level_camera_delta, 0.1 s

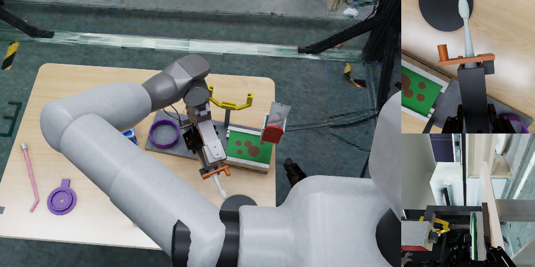R 251 1082 511, -39 0 92, 0 100 -1, 20. L 3 1006 527, 5 99 -10, -95 1 -32, 37. Camera 1115, 0 87 49, 100 0 0

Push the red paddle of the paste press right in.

R497499499500499500501 L484503492503518502499
